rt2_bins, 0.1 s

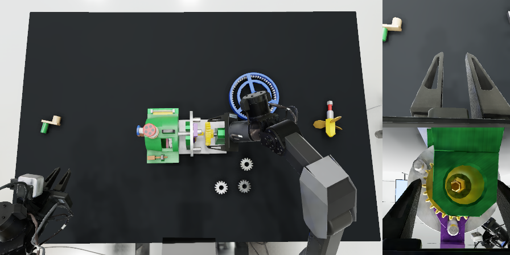R 411 -54 98, 2 75 -66, -100 -1 -4, 72. L 297 340 191, 78 -12 -61, -15 -99 0, 21. Camera 325 3 853, 14 0 -99, 0 -100 0

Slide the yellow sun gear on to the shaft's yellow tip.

0 129 129 128 129 127 128 173 128 128 128 128 128 128 197
